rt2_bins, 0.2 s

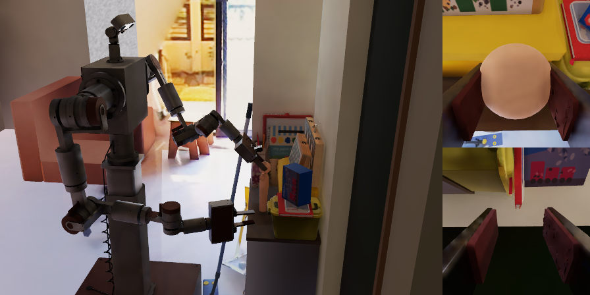R 567 -260 140, 93 37 0, -1 0 100, 34. L 607 40 225, 68 1 -73, 2 -100 0, 39. Camera 617 -1711 945, -10 93 -34, 99 11 0

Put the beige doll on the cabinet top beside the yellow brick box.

0 128 128 128 128 128 128 151 128 128 126 128 128 128 255
